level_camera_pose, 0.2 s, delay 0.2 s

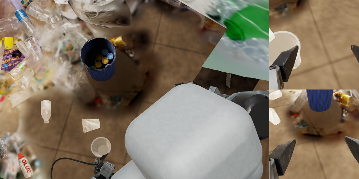R 147 1255 400, -69 61 38, 48 0 88, 80. L -72 1363 155, 39 64 66, 86 1 -51, 84. Camera 1484, 0 95 31, 100 0 0
R537814350431561538548500588080 L482841289539564566586501449084

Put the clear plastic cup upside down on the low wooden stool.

L473840289531564570591500459084
